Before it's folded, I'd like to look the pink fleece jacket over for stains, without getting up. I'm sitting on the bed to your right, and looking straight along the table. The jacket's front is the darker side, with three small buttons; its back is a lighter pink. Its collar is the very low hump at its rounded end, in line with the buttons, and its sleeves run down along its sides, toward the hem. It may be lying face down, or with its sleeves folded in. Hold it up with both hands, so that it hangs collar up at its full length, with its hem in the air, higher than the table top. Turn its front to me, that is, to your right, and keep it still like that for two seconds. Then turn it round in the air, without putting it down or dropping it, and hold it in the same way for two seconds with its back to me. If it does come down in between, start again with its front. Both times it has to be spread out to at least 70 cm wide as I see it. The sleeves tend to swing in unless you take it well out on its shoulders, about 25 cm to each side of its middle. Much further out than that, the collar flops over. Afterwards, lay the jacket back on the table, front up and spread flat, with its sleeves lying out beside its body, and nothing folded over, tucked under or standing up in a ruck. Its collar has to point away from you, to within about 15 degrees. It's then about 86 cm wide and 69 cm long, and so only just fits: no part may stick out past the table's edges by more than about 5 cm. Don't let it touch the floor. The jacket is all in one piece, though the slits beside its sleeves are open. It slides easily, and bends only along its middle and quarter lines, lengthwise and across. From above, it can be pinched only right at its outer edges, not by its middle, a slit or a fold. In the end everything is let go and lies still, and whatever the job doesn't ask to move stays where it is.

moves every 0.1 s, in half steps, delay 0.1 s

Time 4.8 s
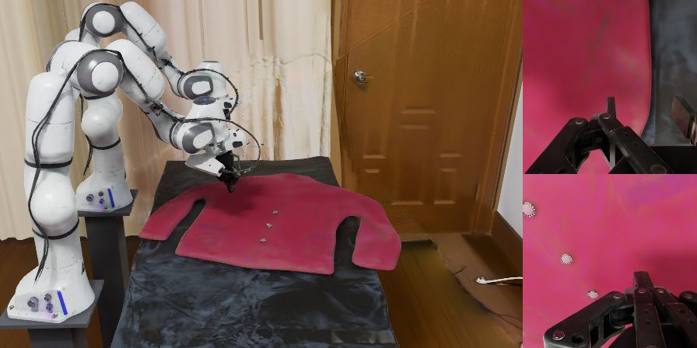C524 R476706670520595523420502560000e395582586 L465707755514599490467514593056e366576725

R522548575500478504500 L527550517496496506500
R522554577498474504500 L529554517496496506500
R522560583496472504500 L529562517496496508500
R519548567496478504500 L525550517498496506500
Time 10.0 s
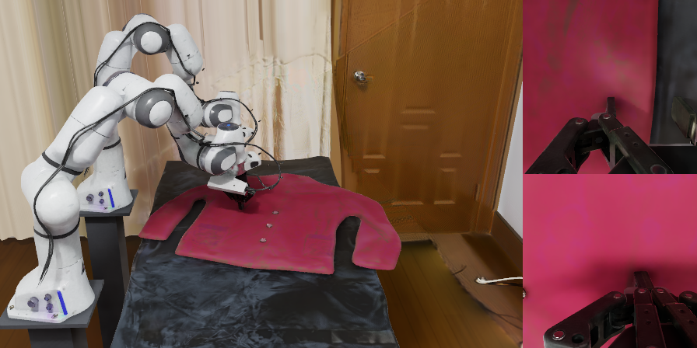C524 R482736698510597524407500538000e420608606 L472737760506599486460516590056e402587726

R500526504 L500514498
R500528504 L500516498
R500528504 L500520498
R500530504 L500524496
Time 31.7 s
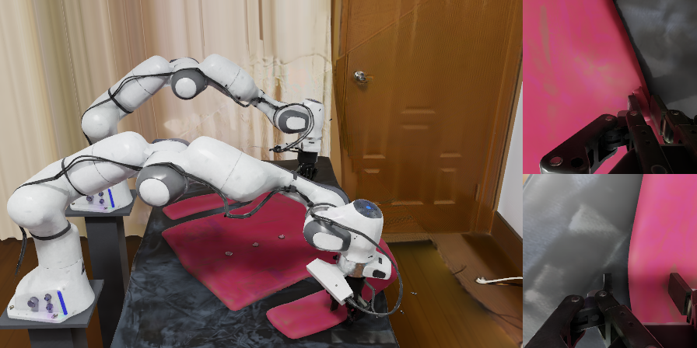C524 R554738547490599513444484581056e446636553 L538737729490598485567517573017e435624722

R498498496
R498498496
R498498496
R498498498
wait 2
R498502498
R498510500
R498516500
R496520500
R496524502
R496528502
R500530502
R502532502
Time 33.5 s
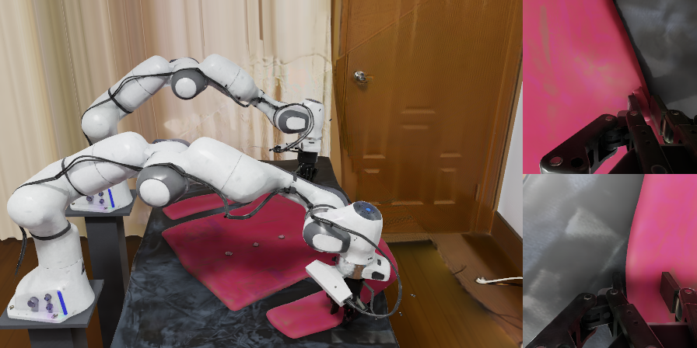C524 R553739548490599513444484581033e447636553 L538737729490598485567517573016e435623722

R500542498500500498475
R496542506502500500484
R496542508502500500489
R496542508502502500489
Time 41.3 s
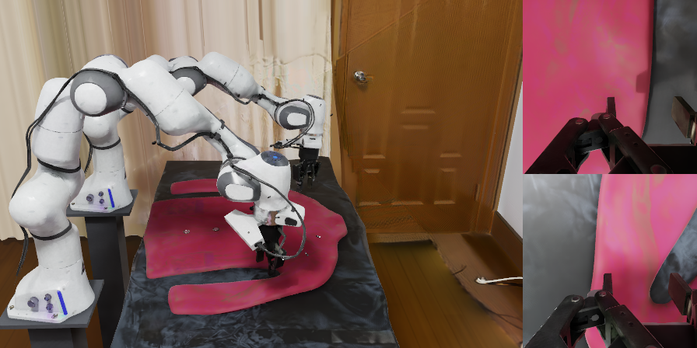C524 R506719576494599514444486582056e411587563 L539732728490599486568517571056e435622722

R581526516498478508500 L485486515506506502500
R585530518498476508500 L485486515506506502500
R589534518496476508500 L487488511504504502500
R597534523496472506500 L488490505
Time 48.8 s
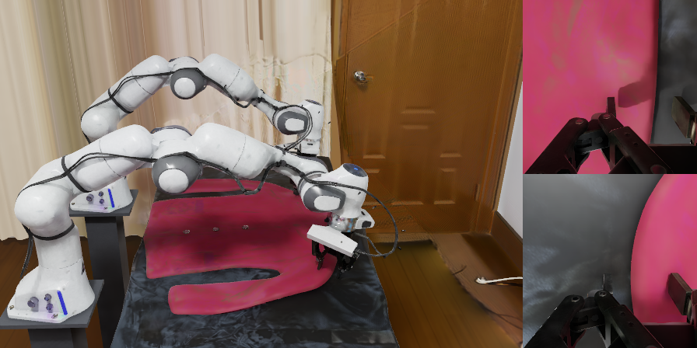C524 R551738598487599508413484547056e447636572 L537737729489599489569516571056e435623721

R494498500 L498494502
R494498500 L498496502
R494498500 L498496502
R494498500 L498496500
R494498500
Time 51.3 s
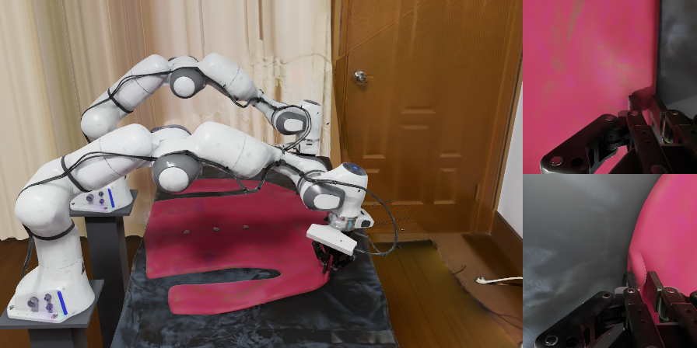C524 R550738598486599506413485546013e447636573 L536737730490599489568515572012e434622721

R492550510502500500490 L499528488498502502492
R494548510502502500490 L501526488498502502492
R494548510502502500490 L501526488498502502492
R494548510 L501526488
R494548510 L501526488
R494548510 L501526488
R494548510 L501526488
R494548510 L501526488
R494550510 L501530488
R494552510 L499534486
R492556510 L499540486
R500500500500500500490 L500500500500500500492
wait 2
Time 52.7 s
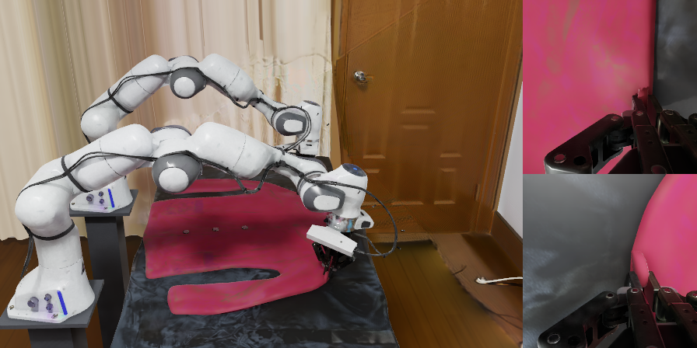C524 R550738598486599506412485546011e447636573 L536738730490599489568515572009e434622721

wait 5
L500492500500500500540
L500484500500500500540
L500480500500500500540
L496480498500500502535
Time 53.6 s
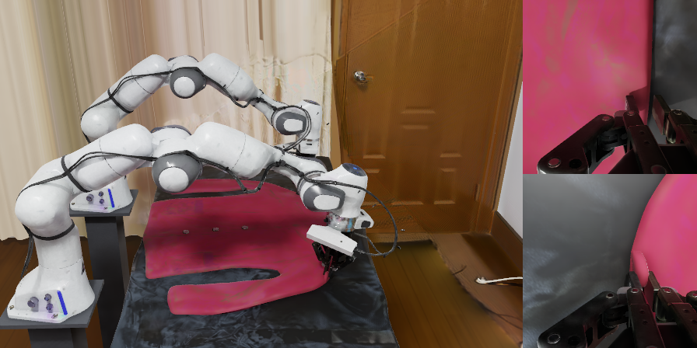C524 R550738598486599506412485546011e447636573 L536738730490599489568514572021e434622721

L496462500500500502522
L496440502500500502508
L496444504
L496454504
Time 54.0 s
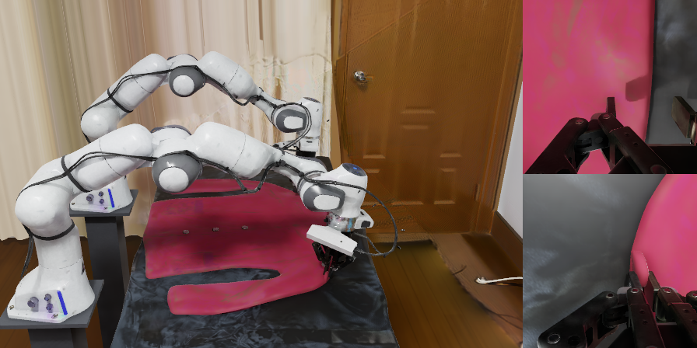C524 R550738598486599506412485546011e447636573 L536734729490599489568515572056e434620721

L494474506
L494488508
L494496508
L496494508
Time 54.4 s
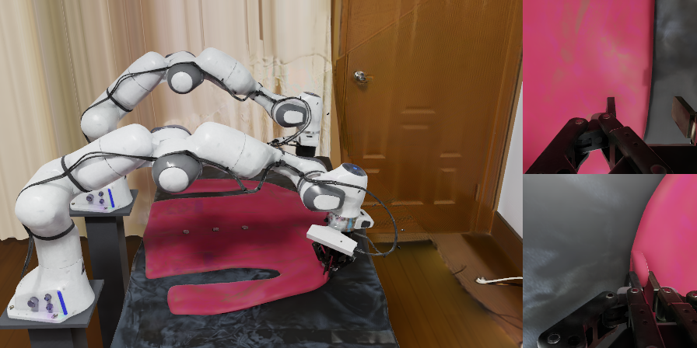C524 R550738598486599506412485546011e447636573 L536730729490599488568515572056e432618721

L498494508
L500492508
L500494508
L500494506
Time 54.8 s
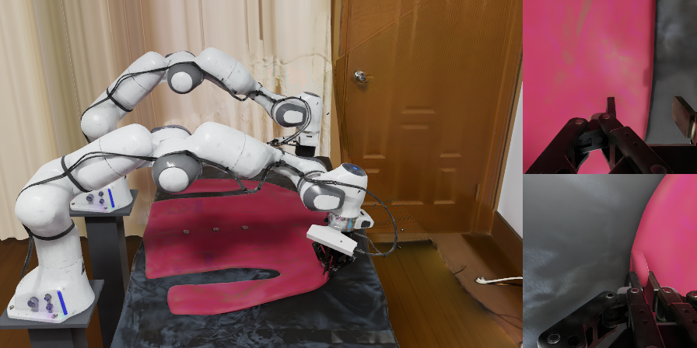C524 R550738598486599506412485546011e447636573 L536730729490599488568516572056e432618721

L502498504
hold
hold
hold
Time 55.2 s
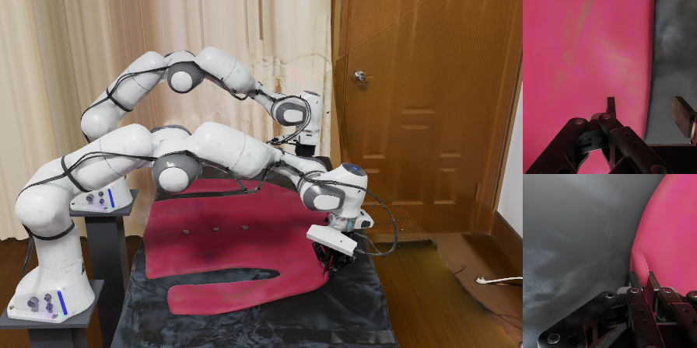C524 R550738598486599506412485546011e447636573 L536729730490599489568515572056e432618721

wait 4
L500514496
L498524494
L496532494
L496538494
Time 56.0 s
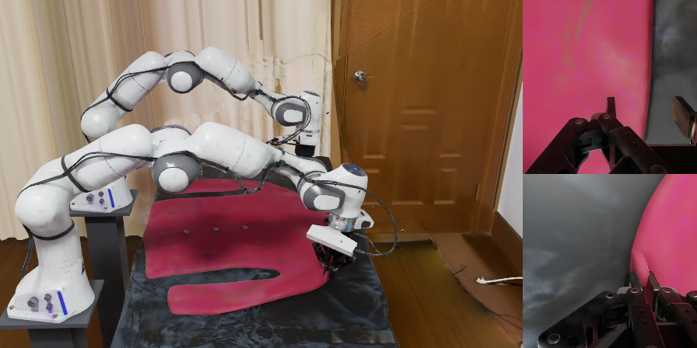C524 R550738598486599506412485546011e447636572 L535730730489599489568515572056e432618721

L500538496500502500500
L506538496
L508536496
L512536499
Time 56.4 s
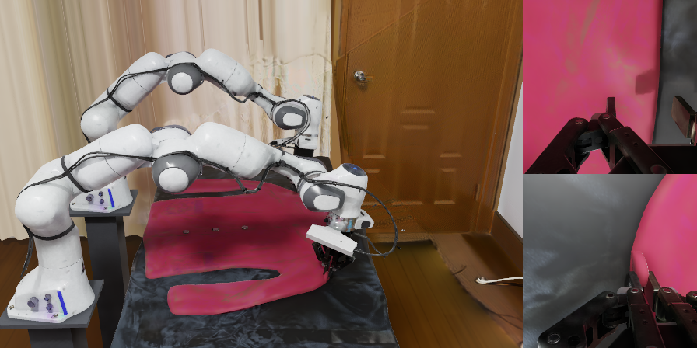C524 R550738598486599506412485546011e447636572 L533733729487599489568517572056e433618721

L514532499
L514526499
L514522499498502494500
L516518499498502494500
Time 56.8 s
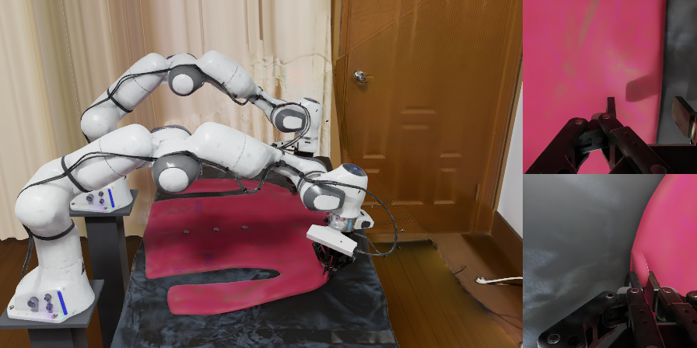C524 R550738598486599506412485546011e447636572 L533735729487598489568517572056e433620721

L514516499498502494500
L514516499
L514516501
L512514501
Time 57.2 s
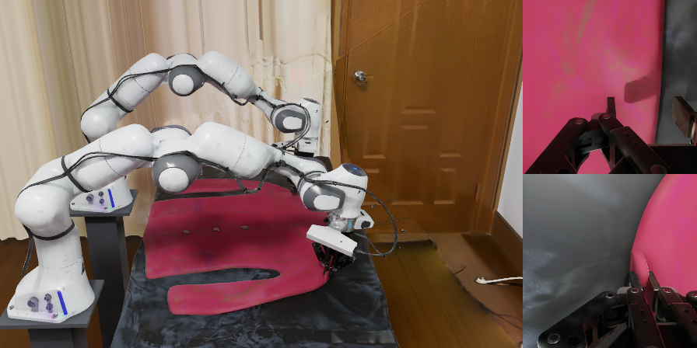C524 R550738598486599506412485546011e447636572 L534736729487599489568517572056e433620720

L508510500
L504504500
hold
L502496500
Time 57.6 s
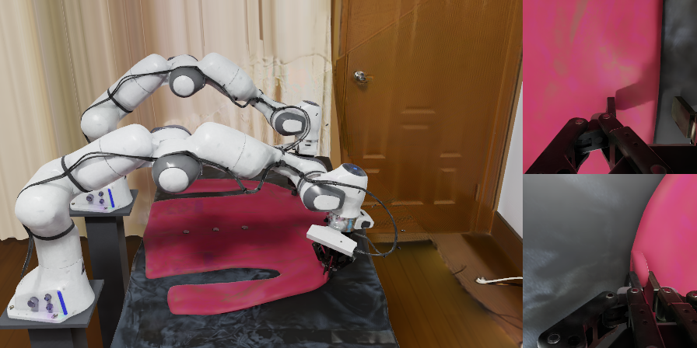C524 R550738598486599506413485546011e447636572 L535738729489599490568515571056e434621721

L502496498
L502496498
L502496496
L500498496
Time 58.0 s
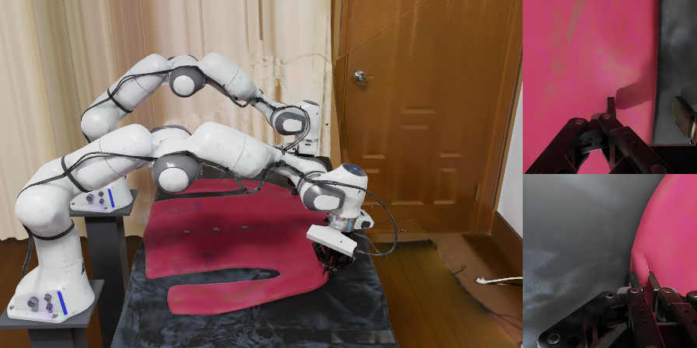C524 R550738598486599506413485546011e447636572 L535738729489599489569515571056e434621721

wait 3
L498504498
L498510498
L498514498
L496516498
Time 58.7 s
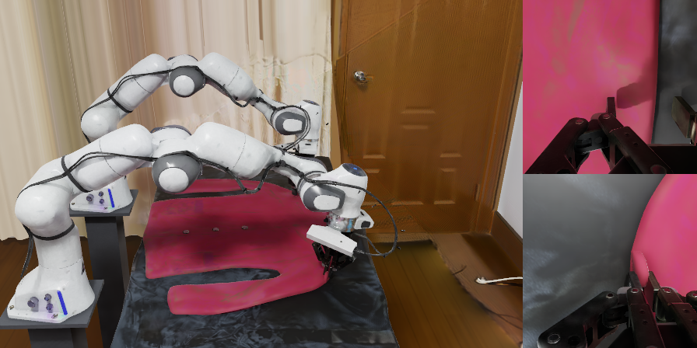C524 R550738598486599506413485546011e447636572 L535738729489599489569515571056e434621721

L498518498
L498518498
L500516498
L502516498
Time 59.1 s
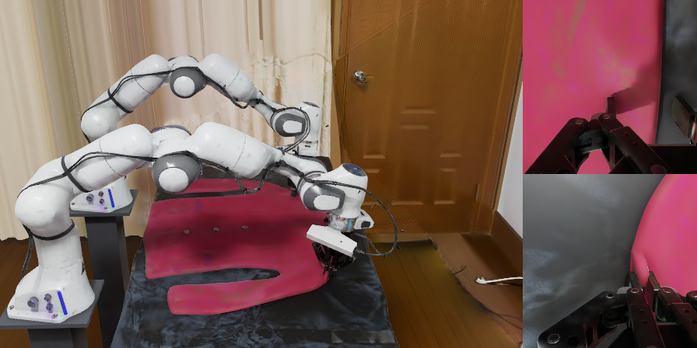C524 R550738598486599506413485546011e447636572 L534739729489599489569516571056e434622721

L500522498
L500526498
L500532496500500500460
L498536496500500500460
L500536496500500500460
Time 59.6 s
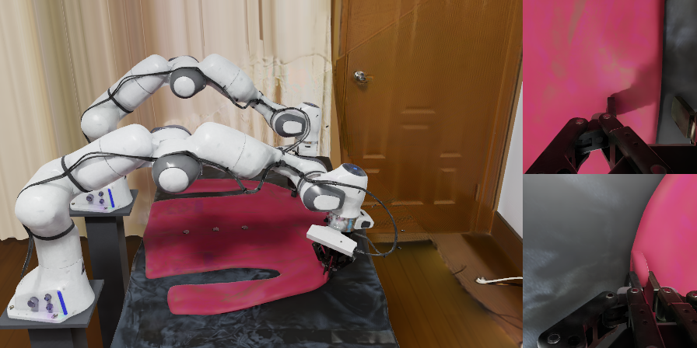C524 R550738598486599506413485546011e447636572 L534739728488599488569517571048e434622721

L502540504502500498460
L492548500502500500474
L486552491502500502484
L483550487502502504492
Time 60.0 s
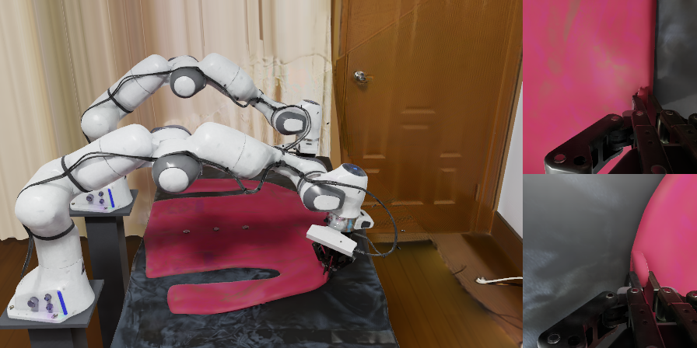C524 R550738598486599506413485546011e447636572 L536738730491599488569515571009e434622721

L483546487502502504492
L481544487502502504492
L481544487
L481544485
L481544487
L481544485
L481544485
L481546485
L481550485
L481554485
L500500500500500500492
hold
L500498500
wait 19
L496494500500500500540
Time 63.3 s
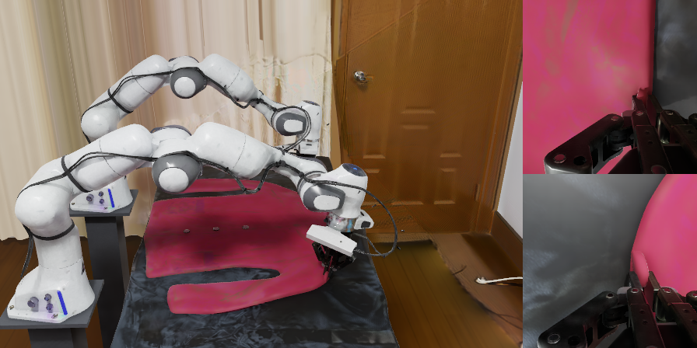C524 R550738598486599506413485546011e447636572 L537738730491599488569515571009e435622722

L496486500500500500540
L496482500500500500540
L494482496500500502535
L494460494500500502522
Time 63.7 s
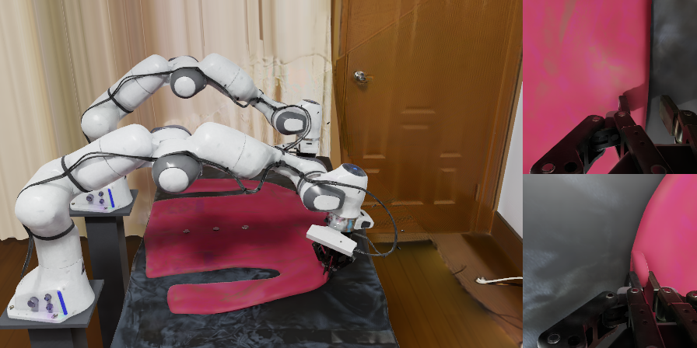C524 R550738598486599506413485546011e447636572 L537738731491599488569514571034e434622722

L498438496500500500508
L500438496
L500450498
L498468500
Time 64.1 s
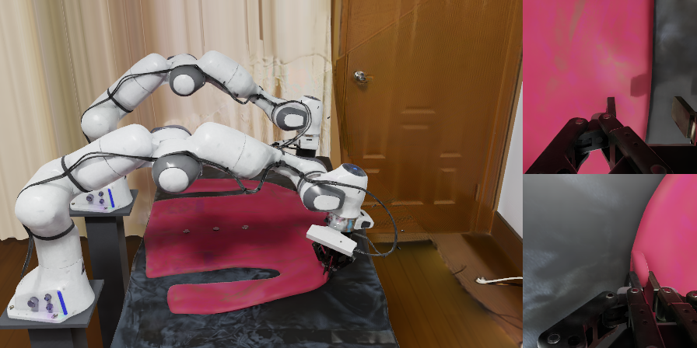C524 R550738598486599506413485546011e447636572 L537734730490599488569516571056e434620722

L498484500
L496490502
L496492502
L496492502
L496492502
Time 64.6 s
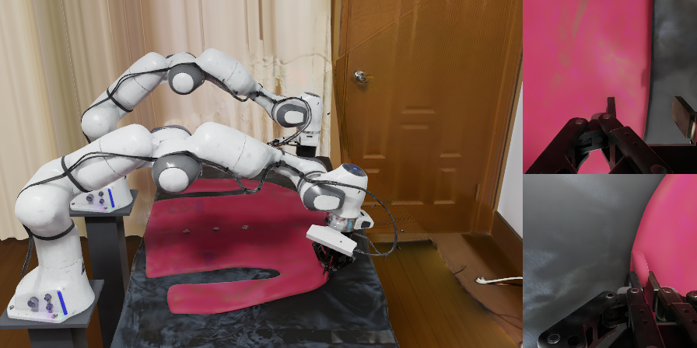C524 R550738598486599506413485546011e447636572 L537731730491599487569516570056e433619722

L496494502
hold
hold
hold
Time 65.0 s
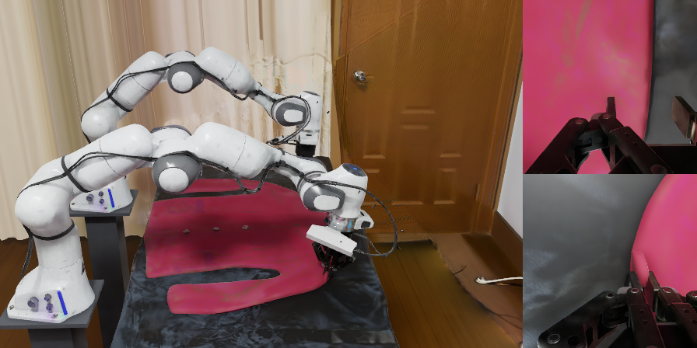C524 R550738598486599506413485546011e447636572 L536729730491599488569515570056e432618721

L502504502
L504504502
L504502502
L504502502
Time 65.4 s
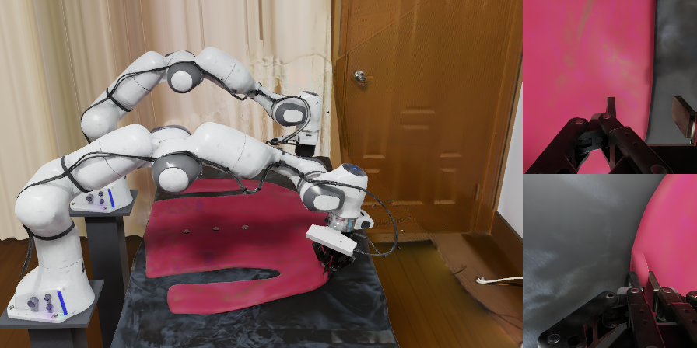C524 R550738598486599506413485546011e447636572 L536730730490599488569516571056e432618721

L504502502
L504502502
L504502502
L504502502
L504502502
L502502500
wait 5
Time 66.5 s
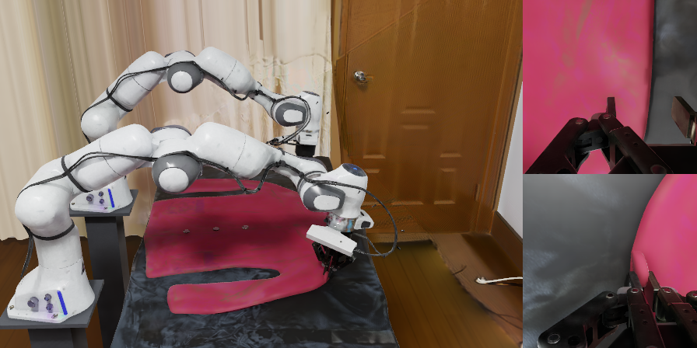C524 R550738598486599506413485546011e447636572 L536730730491599488569515571056e432618721

L500514500
L498524498
L496532498500502502500
L496534498
L498532498
L500528498500502502500
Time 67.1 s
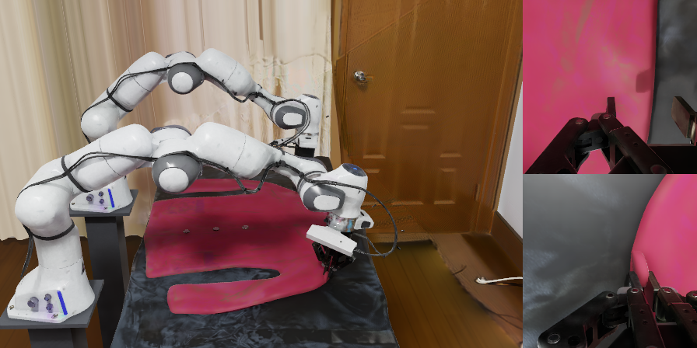C524 R550738598486599506413485546011e447636572 L535733730490599489569515571056e433619721

L502526498
L502524498
L504522498
L506516498
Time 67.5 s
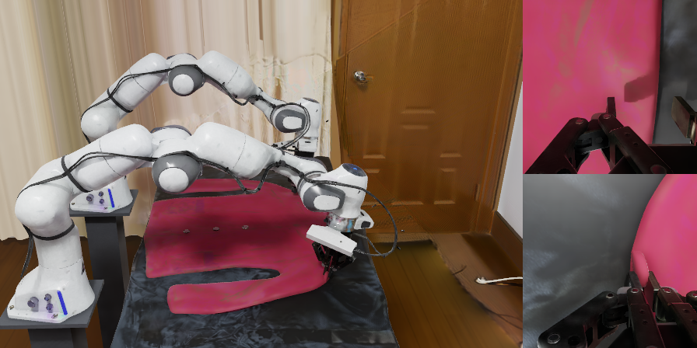C524 R550738598486599506413485546011e447636572 L535736730489599489569516571056e433620721

L506512498
L506506498
L506504498
L506504498
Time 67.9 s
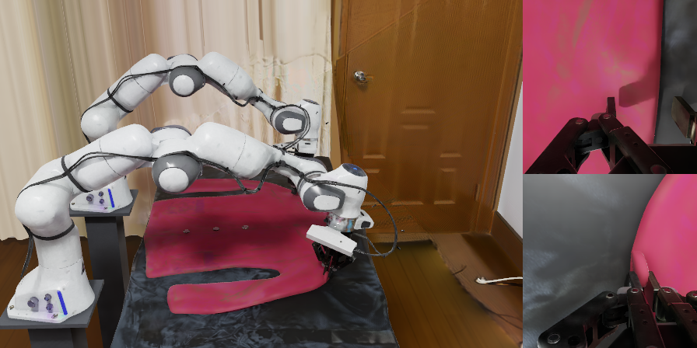C524 R550738598486599506413485546011e447636572 L535737730489599489569516571056e434621721

L506504498
L506504498
L506504498
L506504498
L506502500
L504502500
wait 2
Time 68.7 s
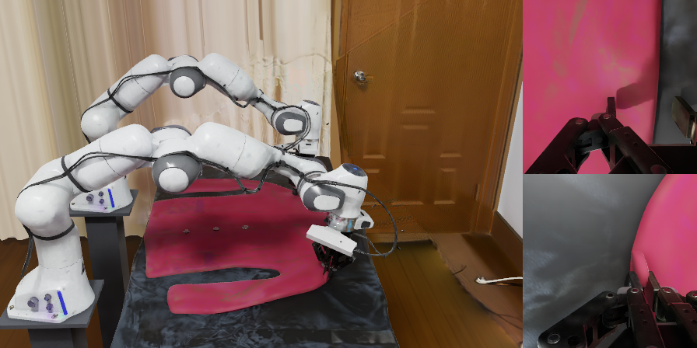C524 R550738598486599506413485546011e447636572 L536738729489599489569515571056e434622721

hold
hold
hold
hold
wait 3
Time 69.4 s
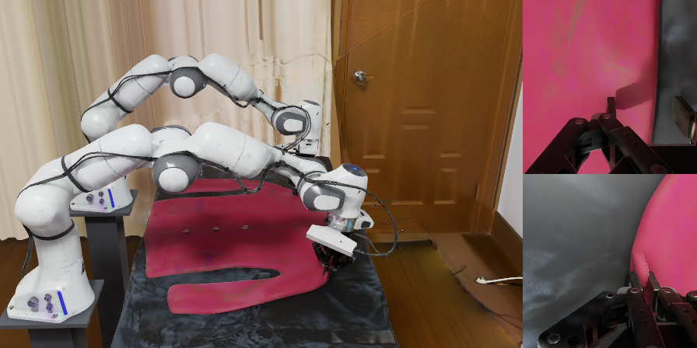C524 R550738598486599506413485546011e447636572 L536738730489599489569515570056e434622721

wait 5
L498502500
L496512500
L496514500
L496518498
L496518498
L498518498
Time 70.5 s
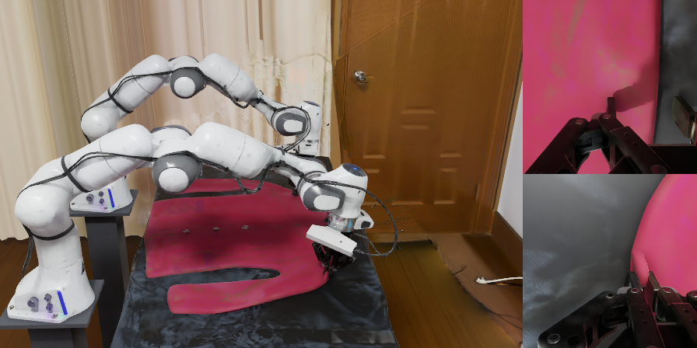C524 R550738598486599506413485546011e447636572 L535739730489599489569516570056e435622721

L500518498
L500522498
L498528498
L498534498
L498538496
L498544496
L496548496500500500460
L496552496500500500460
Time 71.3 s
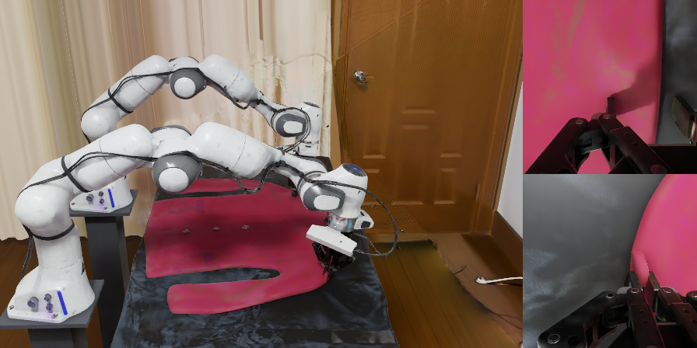C524 R550738598486599506413485546011e447636572 L535740729489599489569516570056e435623721

L496552496500500500460
L502556504502498498460
L496562500502500500471
L486568491502500502485
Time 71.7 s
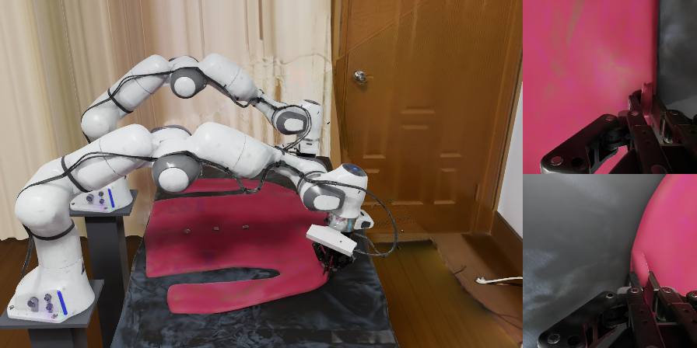C524 R550738598486599506413485547011e447636572 L537738730490599488570515570012e435622722

L483566487502500504492
L483562487500500504492
L483560487500500504492
L483560487
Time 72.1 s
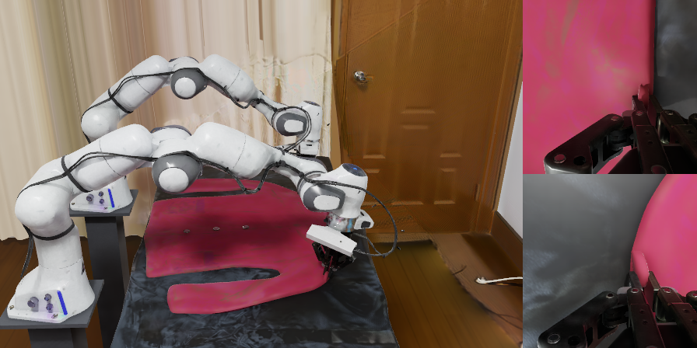C524 R550738598486599506413485547011e447636572 L537739730490599489570515570009e435623722

L483560487
L483560487
L483560487
L483560487
L481562487
L481566485
L481568485
L500500500500500500492
hold
L500498500
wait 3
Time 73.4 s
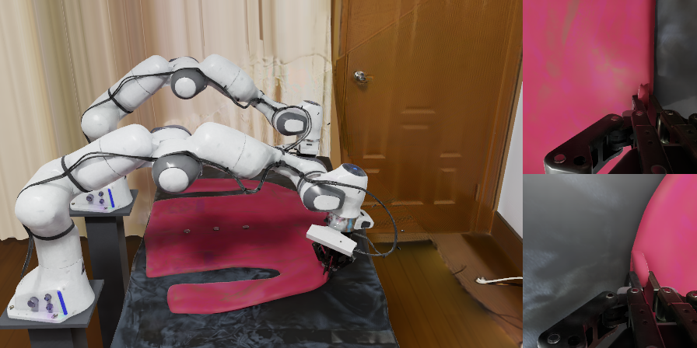C524 R550738598486599506413485547011e447636572 L537738730490599489570515570009e435623722

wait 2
L498496500500500500522
L498490500500500500522
L500484496500500500540
L499480488500500502540
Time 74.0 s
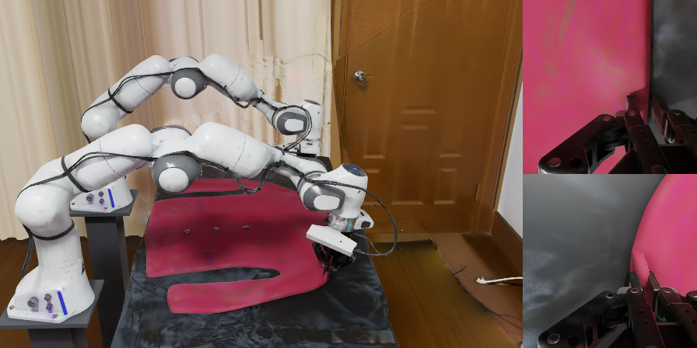C524 R550738598486599506413485547011e447636572 L537738731491599489570514570025e435623722

L497486482500500504529
L499490478500500504516
L499492484
L501496488
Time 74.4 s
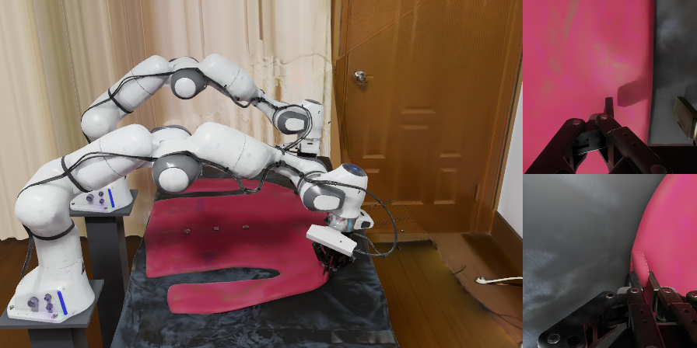C524 R550738598486599506413485547011e447636572 L537737729490599489570515569060e435623721

L500496494
L500496496
L500496496
L500496496
L500496496
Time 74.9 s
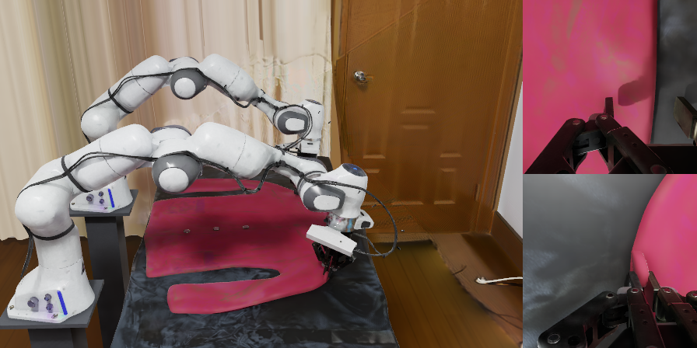C524 R550738598486599506413485547011e447636572 L537737729489599489571516569060e435623721

hold
hold
hold
hold
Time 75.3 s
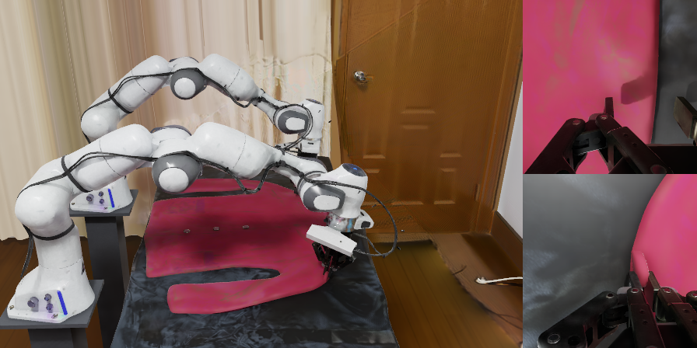C524 R550738598486599506413485547011e447636572 L537736728489599489570516570060e435623721

hold
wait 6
L498508500
L498516498
L496522498
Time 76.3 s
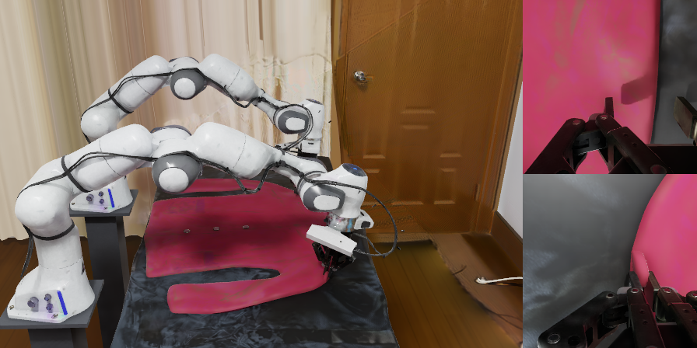C524 R550738598486599506413485547011e447636572 L537736728489599489569516570060e435623721

L496528498
L498530498
L502526498
L504520498
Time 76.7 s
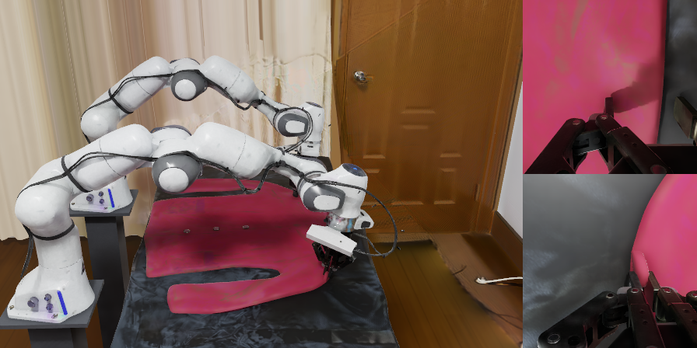C524 R550738598486599506413485547011e447636572 L536739728487599489569517570060e435624720

L506522498
L506526498
L504532496500500496484
L504536496500500496484
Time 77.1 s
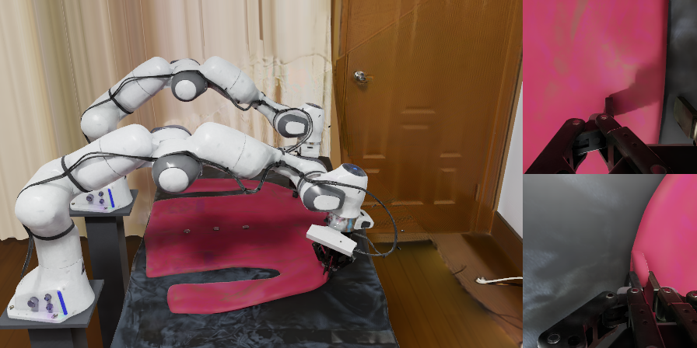C524 R550738598486599506413485547011e447636572 L536740728487599489569517570060e436624720

L504536496500500496485
L504540502
L504540502
L504540502
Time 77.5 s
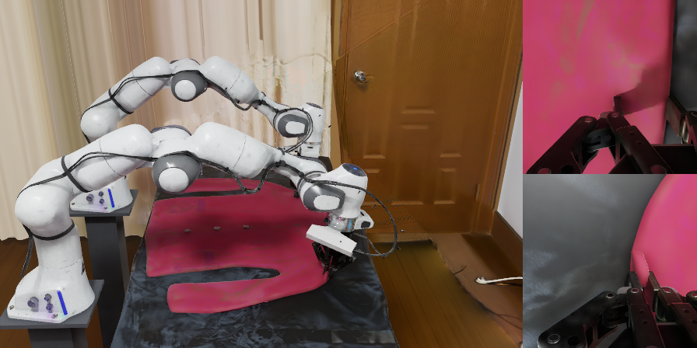C524 R550738598486599506413485547011e447636572 L536740727487599489570517570044e436624720

L504540502
L504540502
L504540502
L504540502
L504540502
L500572500500500496488
L500576498500500496488
L500574498500500496488
L494576494e514532501
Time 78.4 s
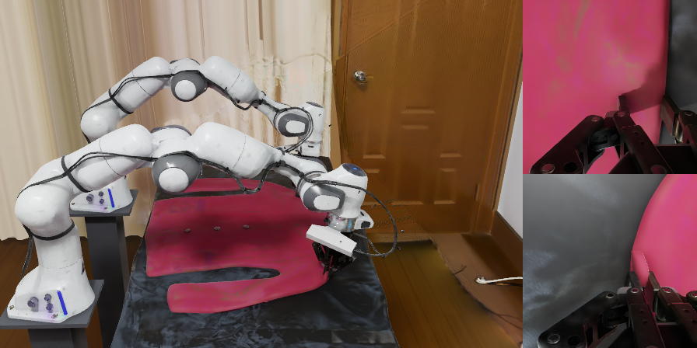C524 R550738598486599506413485547011e447636572 L537739728488599489570516570034e436624720

L492576492
L490572492
L490572492
L490572492
L490572492
L490572492
L490572492
L490582492498500498492
L490584492498500498492
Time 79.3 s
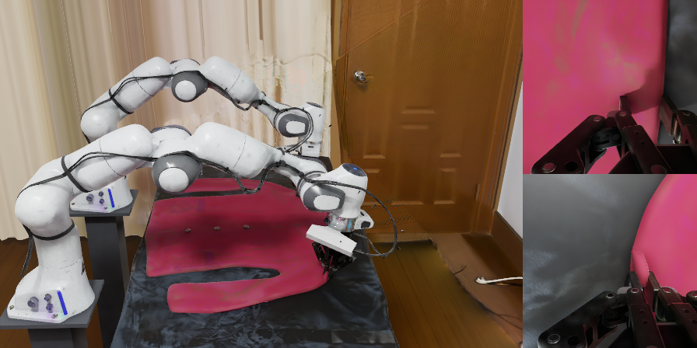C524 R550738598486599506413485547011e447636572 L537739728488599489570516570033e436625720

L490584492498500498492
L487586487e512532501
L487586487
L485584487
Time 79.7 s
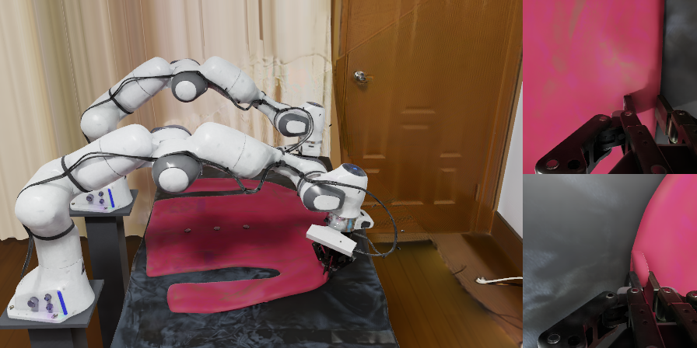C524 R550738598486599506413485547011e447636572 L538739728488599490570515570025e436625720

L485584487
L485584487
L485584487
L485584487
L485584487
L485582487498500500493
L485582487498500500493
L485582487498500500493
L481584485e512528501
